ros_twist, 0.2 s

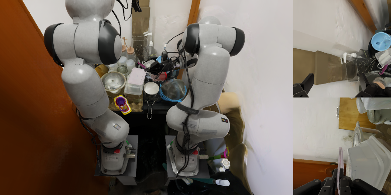R 449 27 260, -26 96 -3, 12 0 -99, 7. L 688 65 574, 53 -29 -80, -84 -8 -53, 89. Camera -309 -5 959, 60 3 -80, 2 -100 -2

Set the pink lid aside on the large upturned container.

right_twist: {linear: {x: -0.002, y: -0.001, z: 0.000}, angular: {x: 0.00, y: 0.01, z: -0.01}}
right_gripper: {position: 0.046}
left_twist: {linear: {x: 0.000, y: 0.000, z: 0.000}, angular: {x: 0.00, y: 0.00, z: 0.00}}
left_gripper: {position: 0.090}
